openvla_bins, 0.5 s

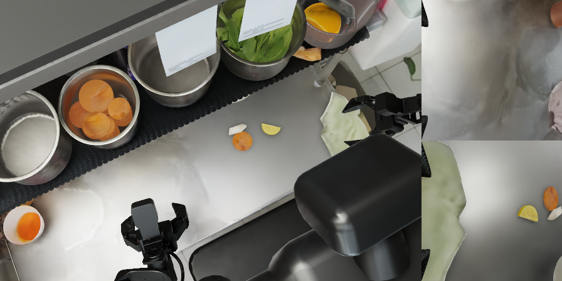R 363 -34 1301, -66 19 73, 0 -97 25, 82. L -142 165 1157, -17 -38 91, 96 -27 7, 94. Camera 1273, 0 -24 -97

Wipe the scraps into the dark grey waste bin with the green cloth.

136 121 130 128 128 128 215 128 128 128 128 128 128 253
